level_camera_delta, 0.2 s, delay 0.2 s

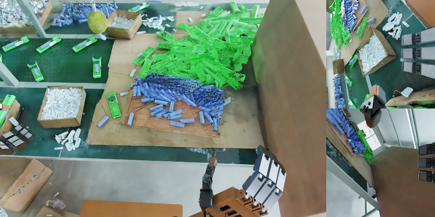R 212 726 251, 2 34 94, -100 0 2, 114, tips -129 -30 147, -226 -162 111, -204 -195 108, -176 -221 96. L -662 736 474, 40 25 88, 57 68 -46, 75, tips -134 52 135, -169 139 128, -143 166 125, -115 189 116. Camera 884, -2 83 56, 100 3 0

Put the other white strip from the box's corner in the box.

R502501499t500500500m500500500r501500501 L535460524499544508499t500500500i500500500m500500500r500500500
